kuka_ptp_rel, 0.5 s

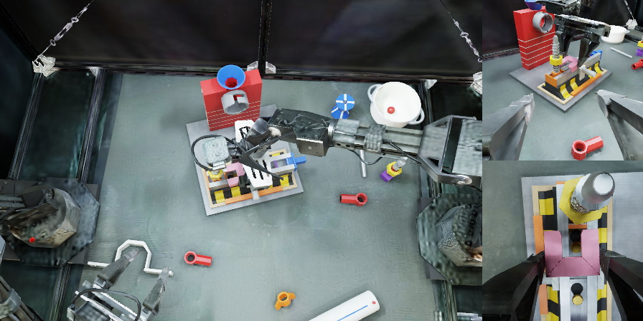R joints -19 25 -4 17 51 -43, 115 46 89, -12 36 -92, 96 29 -1, 47. L joints -60 16 31 62 108 -145, -101 197 184, 88 -47 -8, -47 -88 4, 58. Camera -180 24 943, 36 2 -93, 5 -100 0

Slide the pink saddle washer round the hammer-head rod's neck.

R: PTP_REL {A1 -0.55, A2 0.54, A3 -0.73, A4 0.14, A5 0.20, A6 -0.86}
R: GRIP(4.3)
L: GRIP(58.9)
